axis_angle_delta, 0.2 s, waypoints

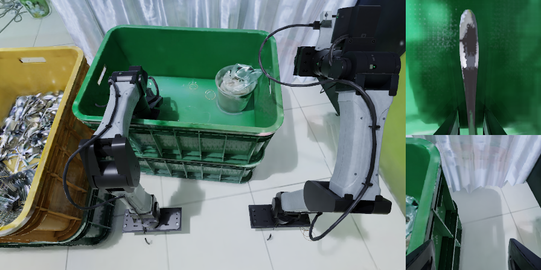R 330 -254 522, 78 -6 -62, -8 -100 0, 59. L 297 232 257, 0 0 -100, -31 -95 0, 21. Camera -120 33 941, 48 0 -87, -3 -100 -2

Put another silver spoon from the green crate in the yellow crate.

right position: 0.0 0.0 0.0; rotation: 0.37 0.05 0.93 0.8; gripper: 6.0
left position: -0.2 0.1 -1.3; rotation: 0.06 1.00 0.00 3.2; gripper: 1.9
